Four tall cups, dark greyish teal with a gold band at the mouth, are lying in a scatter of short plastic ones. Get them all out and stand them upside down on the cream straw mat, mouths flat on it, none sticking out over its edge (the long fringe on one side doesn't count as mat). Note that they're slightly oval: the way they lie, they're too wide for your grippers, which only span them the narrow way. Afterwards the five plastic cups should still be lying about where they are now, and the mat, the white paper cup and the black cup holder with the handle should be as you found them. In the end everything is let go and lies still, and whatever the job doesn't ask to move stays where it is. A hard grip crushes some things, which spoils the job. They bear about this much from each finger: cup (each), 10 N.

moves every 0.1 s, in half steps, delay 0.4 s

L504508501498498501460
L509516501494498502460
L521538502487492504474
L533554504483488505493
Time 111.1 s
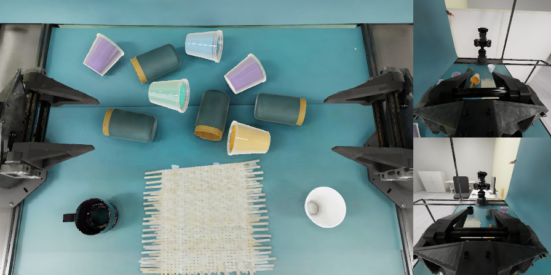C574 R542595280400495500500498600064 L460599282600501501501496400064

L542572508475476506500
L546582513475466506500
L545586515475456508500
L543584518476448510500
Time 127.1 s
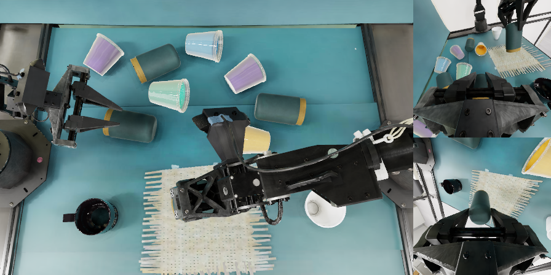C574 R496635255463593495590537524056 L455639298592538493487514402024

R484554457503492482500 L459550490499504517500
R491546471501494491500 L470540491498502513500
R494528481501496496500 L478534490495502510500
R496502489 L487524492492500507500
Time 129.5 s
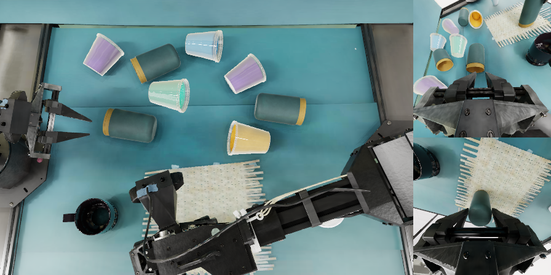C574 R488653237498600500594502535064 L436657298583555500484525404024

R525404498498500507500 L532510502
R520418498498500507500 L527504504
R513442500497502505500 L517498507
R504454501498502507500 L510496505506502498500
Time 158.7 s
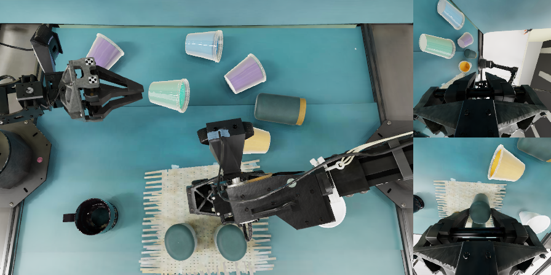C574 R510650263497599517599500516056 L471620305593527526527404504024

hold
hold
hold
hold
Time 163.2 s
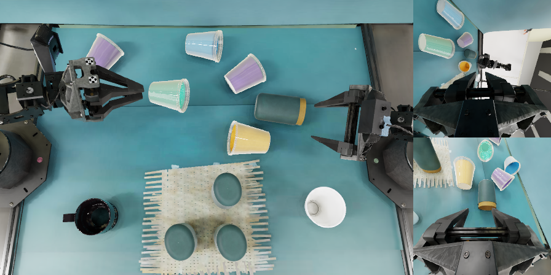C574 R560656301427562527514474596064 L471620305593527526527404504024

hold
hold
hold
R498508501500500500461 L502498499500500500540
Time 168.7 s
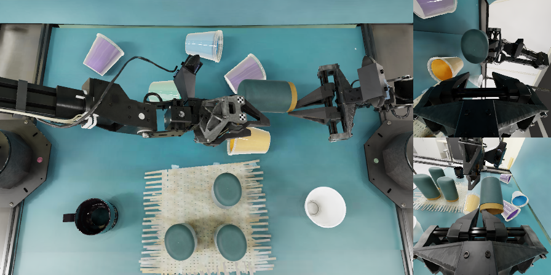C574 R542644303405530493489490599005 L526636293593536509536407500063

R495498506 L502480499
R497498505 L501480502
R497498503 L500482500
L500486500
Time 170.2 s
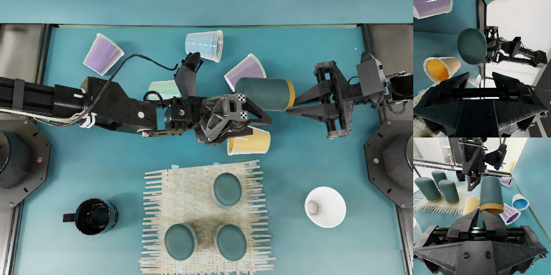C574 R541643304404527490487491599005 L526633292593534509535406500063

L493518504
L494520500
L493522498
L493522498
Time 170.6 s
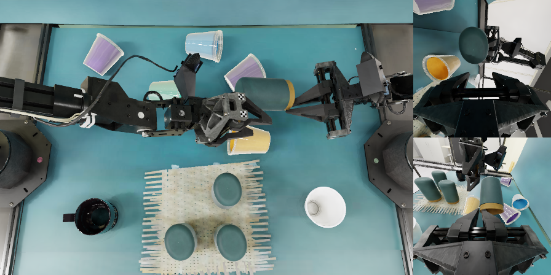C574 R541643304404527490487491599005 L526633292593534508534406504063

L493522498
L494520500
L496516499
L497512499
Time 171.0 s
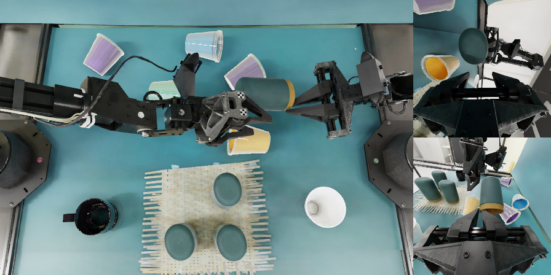C574 R541643304404527490487491599005 L526633293594534509533406506063

L499506498
hold
hold
hold
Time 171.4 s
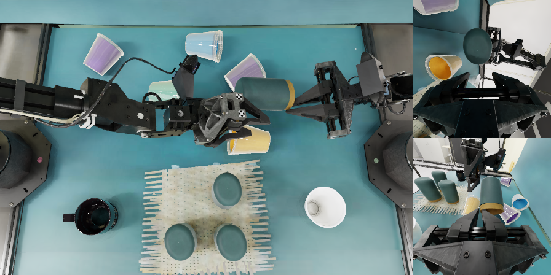C574 R541643304404527490487491599005 L526635293593535509535406506063

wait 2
L497502516500498500500
L494504535500494500500
L492504559498488501500
L489502579498484501500
L488500581498482501500
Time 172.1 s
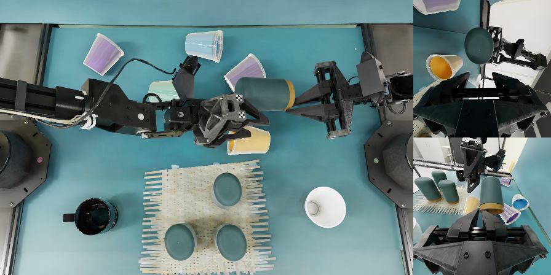C574 R541643304404527490487491599005 L526636292593536509535407505063

L488502573498484501500
L492498553499488498500
L493500538500492500500
L497500524
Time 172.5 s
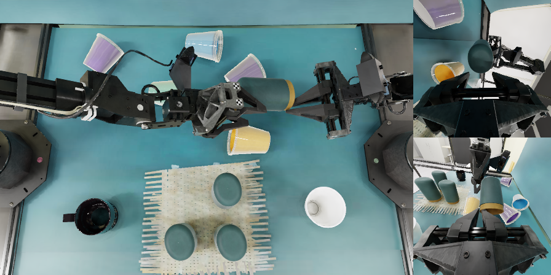C574 R541643304404527490487491599005 L525636299593536512535407507063

L497498516
L498498513
L498498513
L498498513
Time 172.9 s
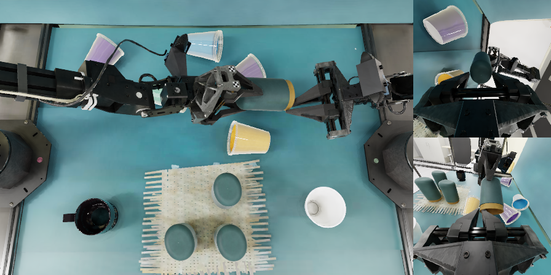C574 R541643304404527490487491599005 L523636308592536519534407510063

L499498511
L499498511
L500498506
hold
L501496502
L501496502
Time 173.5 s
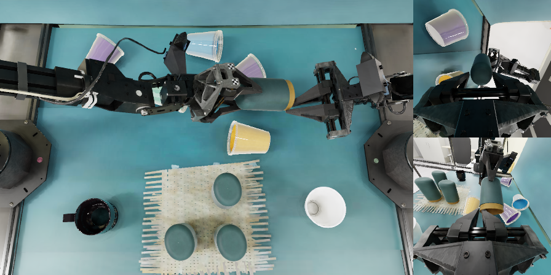C574 R541643304404527490487491599005 L523636309591536520535407510063

L500496500
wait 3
L502496499
L501496497
L502496499
hold
L500498500500500500489
L500500500500500500489
L500500500500500500494
hold
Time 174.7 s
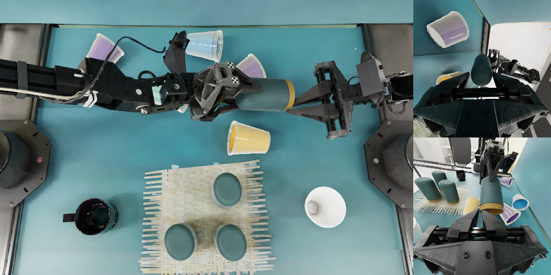C574 R541643304404527490487491599005 L523636310591536520535407510063

hold
hold
hold
hold
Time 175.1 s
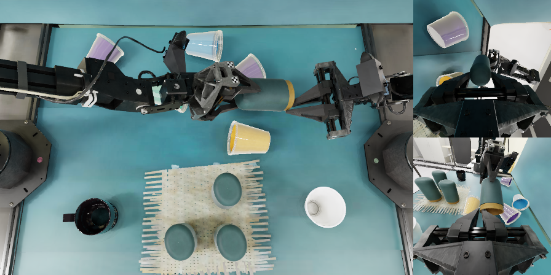C574 R541643304404527490487491599005 L523636310591536520535407510056

hold
hold
R501500502500500500520
R501498502500500500520
R500500500500500500512
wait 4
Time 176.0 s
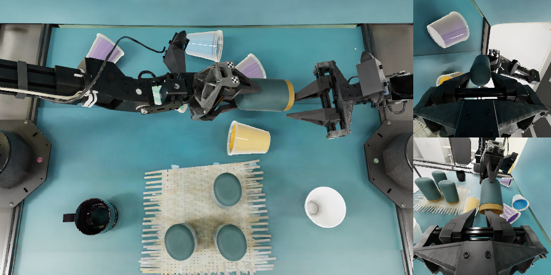C574 R541643304404526490487490599024 L523636310591536520535407510056

R515498500500502500500 L489492493500502506500
R528492502501504502500 L479484488502504512500
R549480501501510504500 L463462470503508524500
R560472498499514504500 L451450457505512534500
R551460490497514505500 L445438438503516541500
R536452487497514503500 L448430428503518543500
R521452481498512501500 L450424423504518545500
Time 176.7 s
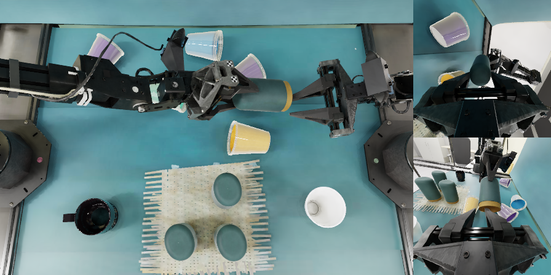C574 R543642305404526492489489599024 L521635309589541519540409510056

R514456483499514498500 L448430422502518547500
R508464487499512498500 L447442420504518551500
R507472487499510498500 L446452416505518555500
R506480492500508500500 L447464412506518559500
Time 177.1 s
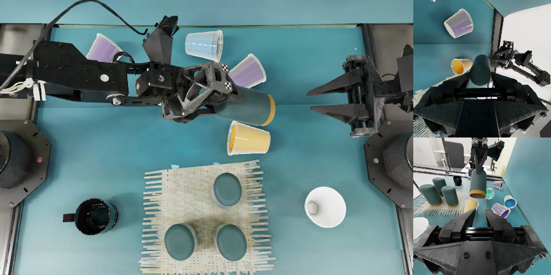C574 R551633304402522501498489599024 L511625299577562513562422503056

R503486495498506501500 L447476412507518561500
R501496497 L448504409508518565500
L451518413510516564500
R498504501 L456550422512514559500
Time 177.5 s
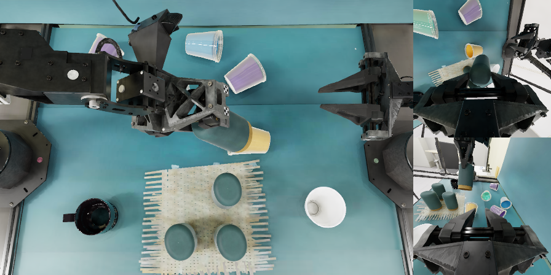C574 R552626302403522508506488599024 L501615285555583507584445494056

R498504501 L461576431512512551500
R498504501 L472592452510508537500
R499504503 L482598470506504525500
L486602488505500517500
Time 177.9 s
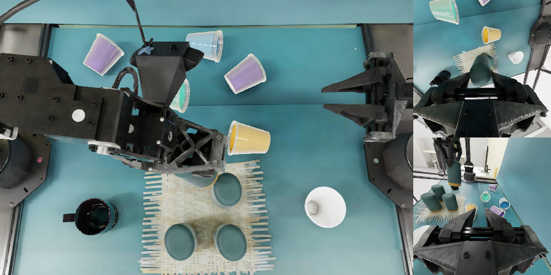C574 R553624302403521510507488599024 L492615270522597506596480482056

L487602493506500511500
L487600493505500509500
L487600492503500510500
L487582493503500510500
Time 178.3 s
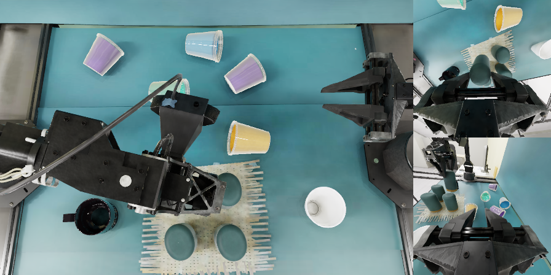C574 R553624302403522510508489599024 L488628261504599510597499475056

L488564495504498507500
L489542497504498507500
L489528499504498505500
L489518499504498505500
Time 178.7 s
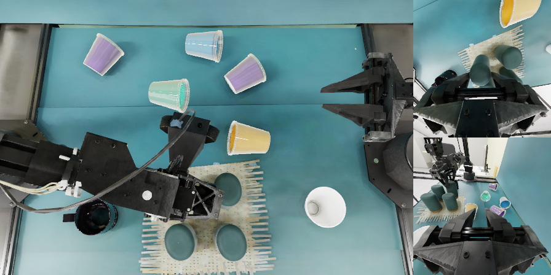C574 R553625302403522510508489599024 L487643260501599511597502475056

L489514499502498506500
L487516500502500508500
L489516499502500506500
L491510499
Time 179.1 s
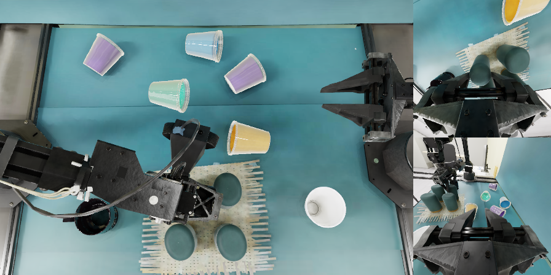C574 R553625302403522510508489599024 L487648260500599511597502475056

L494506500
L496504501
hold
L498504501
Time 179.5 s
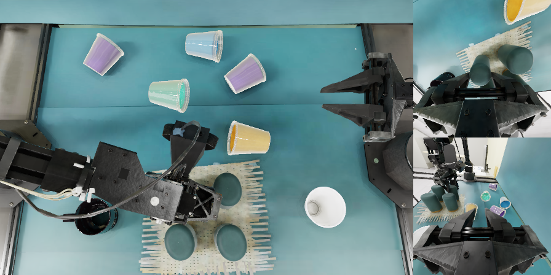C574 R553625302403522510508490599024 L486650260499599512597504475056

L497504499
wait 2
R500498500500502500540 L497502499501500502508
R500498500500500500540 L498502501501500502508
R500500500502500499525 L500500500500500500505
R502500499500500500506 L504494501
L504494501
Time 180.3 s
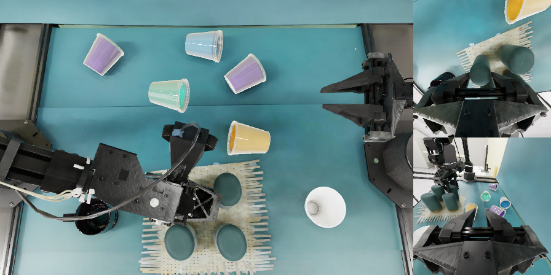C574 R553625302403522510508489599031 L486650260498599512597504475057

L504496499
L503496501
L504480501
L503466501
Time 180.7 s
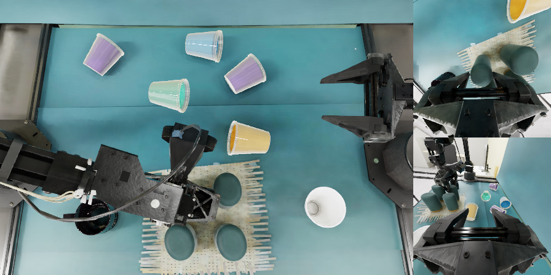C574 R553625302403522509507489599064 L485651260497599512597506475063

L503434501
L502406499
L476386503
L452376509
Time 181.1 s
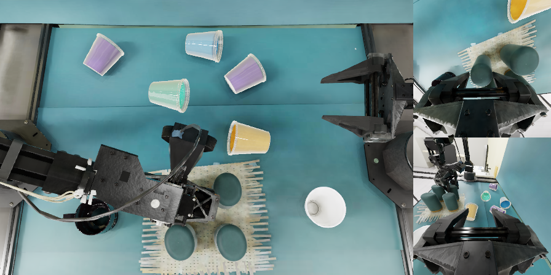C574 R553624302403522510507489599064 L485650260496599513597507475063

L442384510
L440402509
L451432505
L461454504
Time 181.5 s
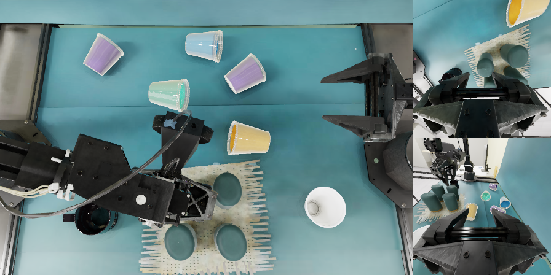C574 R553624302403522510508489599064 L482637261496599513597507476063

L478478503
L489490499
L496498499
L496498499
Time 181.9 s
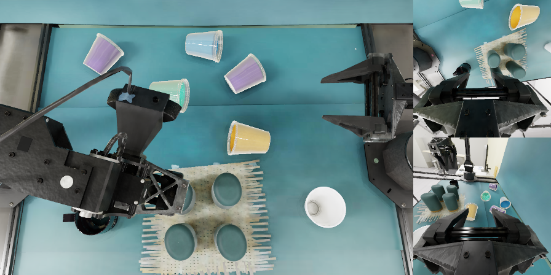C574 R553624302403522510508489599064 L473621262498599512597505476063

hold
hold
hold
hold
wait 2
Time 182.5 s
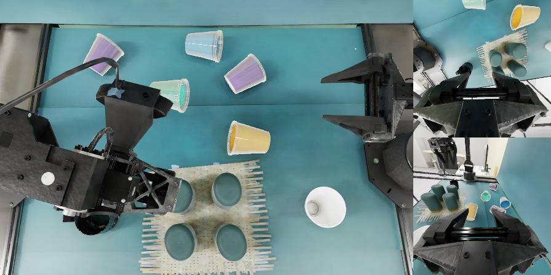C574 R553624302403522510508489599064 L471619262498599512597505476063

hold
hold
hold
hold
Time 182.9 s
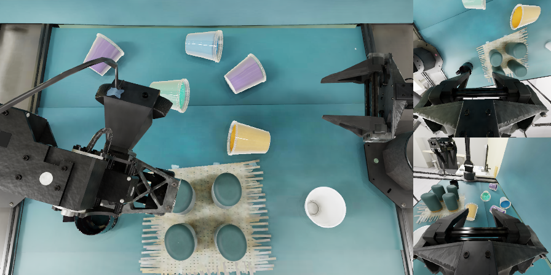C574 R553624302403522510508489599064 L471619262498599512597505475063

hold
hold
hold
hold
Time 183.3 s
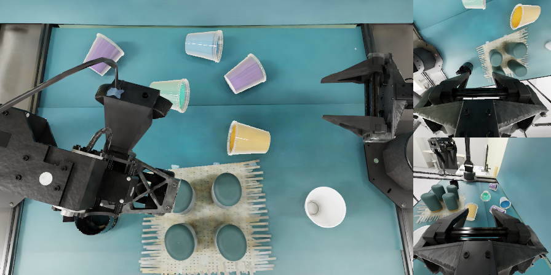C574 R553624302403522510508489599064 L471619262498599512597505475063

done
